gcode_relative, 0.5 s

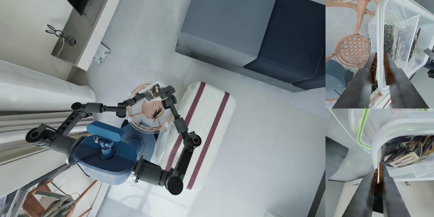R 573 -138 101, 35 43 -83, -75 66 3, 2. L 442 2 96, 43 -29 -85, 65 -56 52, 10. Camera 359 -211 1168, 3 1 -100, 32 -95 0

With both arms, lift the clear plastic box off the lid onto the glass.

T1 G91 G1 X-19.6 Y15.5 Z-0.6 A0.0 B0.0 C1.1 S0.0
T2 G91 G1 X-22.4 Y13.1 Z-1.0 A-0.1 B0.1 C1.1 S3.6
